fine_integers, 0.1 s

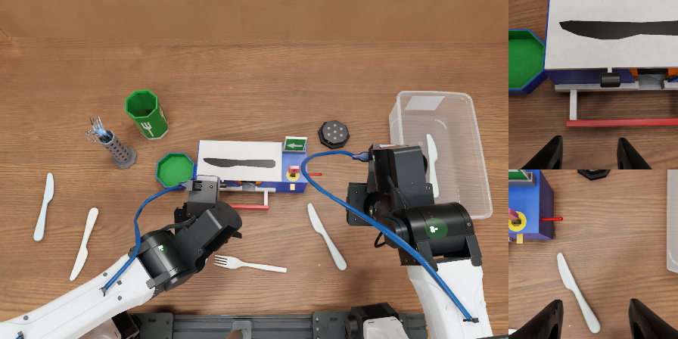R 235 -230 225, 41 0 -91, -2 -100 0, 43. L 246 67 126, 66 -6 -75, -8 -100 1, 35. Camera 53 -32 861, 35 1 -94, -1 -100 -1
23472,-23004,22495,30706,-283,6577,4293,24596,6661,12616,29005,-1152,10904,3547

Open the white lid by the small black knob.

22638,-24817,22928,30585,997,7842,4366,26079,5165,12790,28854,-532,11854,3566
